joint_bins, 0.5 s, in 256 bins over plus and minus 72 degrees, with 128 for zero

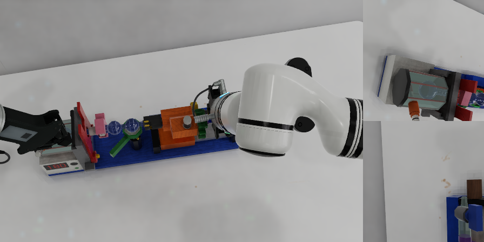R joints 63 106 48 80 -149 79 164, 449 -55 139, 50 1 -87, -87 -1 -50, 14. L joints -47 -66 -50 -64 69 -65 -24, 411 202 183, 13 -48 -87, 23 -83 50, 0. Camera 110 55 785, 45 -7 -89, -15 -99 0

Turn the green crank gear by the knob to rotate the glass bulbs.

125 130 125 130 124 127 131 34 128 128 128 128 128 128 128 0
